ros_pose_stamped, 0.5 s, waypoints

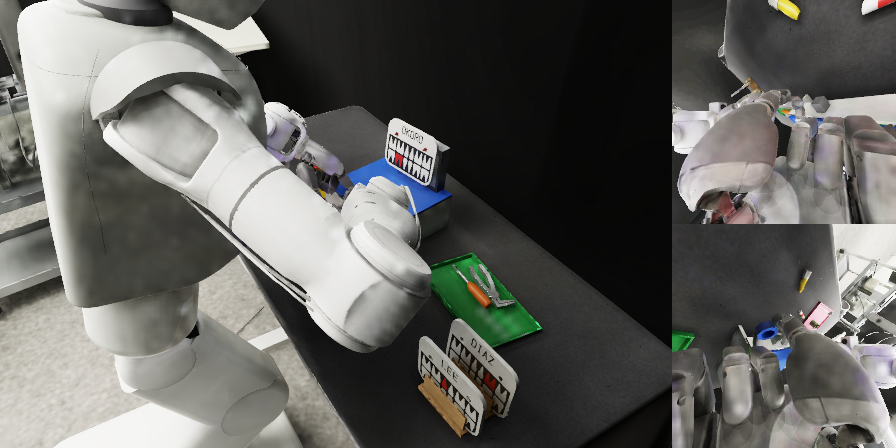R 344 -121 101, -20 31 -93, -98 -1 20, 28, tips -51 -75 197, -48 -111 197, -30 -74 98, -9 -79 96, 11 -86 85. L 343 7 105, -16 -53 -84, 98 1 -19, 16, tips -47 82 194, -47 108 195, -25 80 101, -5 81 94, 14 86 83. Camera -126 -782 819, 40 66 -63, 86 -52 0
right_pose: {position: {x: 0.3437, y: -0.1212, z: 0.1006}, orientation: {x: -0.685, y: 0.704, z: 0.182, w: 0.038}}
right_gripper: {position: 0.0285}
right_thumb: {thumb_x: -0.0507, thumb_y: -0.0746, thumb_z: 0.1971}
right_index: {index_x: -0.0476, index_y: -0.1115, index_z: 0.1966}
right_middle: {middle_x: -0.0300, middle_y: -0.0740, middle_z: 0.0981}
right_ring: {ring_x: -0.0090, ring_y: -0.0794, ring_z: 0.0958}
right_little: {little_x: 0.0110, little_y: -0.0862, little_z: 0.0846}
left_pose: {position: {x: 0.3426, y: 0.0072, z: 0.1054}, orientation: {x: 0.654, y: 0.700, z: -0.257, w: 0.127}}
left_gripper: {position: 0.0157}
left_thumb: {thumb_x: -0.0473, thumb_y: 0.0820, thumb_z: 0.1935}
left_index: {index_x: -0.0472, index_y: 0.1077, index_z: 0.1951}
left_middle: {middle_x: -0.0251, middle_y: 0.0798, middle_z: 0.1010}
left_ring: {ring_x: -0.0046, ring_y: 0.0814, ring_z: 0.0937}
left_little: {little_x: 0.0136, little_y: 0.0861, little_z: 0.0832}

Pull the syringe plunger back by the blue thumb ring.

right_pose: {position: {x: 0.3436, y: -0.1506, z: 0.0994}, orientation: {x: -0.685, y: 0.704, z: 0.182, w: 0.038}}
right_gripper: {position: 0.0000}
right_ring: {ring_x: -0.0090, ring_y: -0.0795, ring_z: 0.0957}
left_gripper: {position: 0.0000}
left_thumb: {thumb_x: -0.0474, thumb_y: 0.0817, thumb_z: 0.1936}
left_index: {index_x: -0.0473, index_y: 0.1077, index_z: 0.1951}
